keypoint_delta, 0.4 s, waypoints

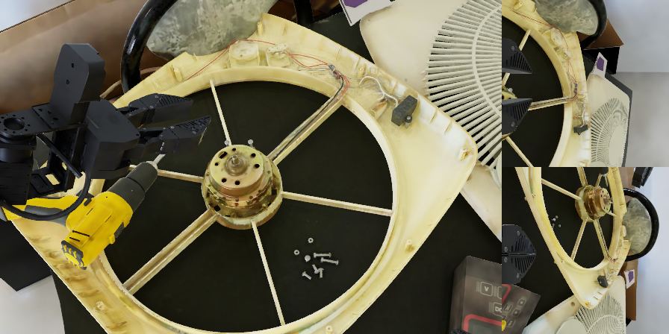R 233 630 125, -15 62 77, 97 -8 25, 0. L -69 642 422, 65 53 55, 67 -6 -74, 33. Camera 848, 1 88 48, 100 -1 0

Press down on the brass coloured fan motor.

R447493623451530442445532455 L553476521440564491432564468
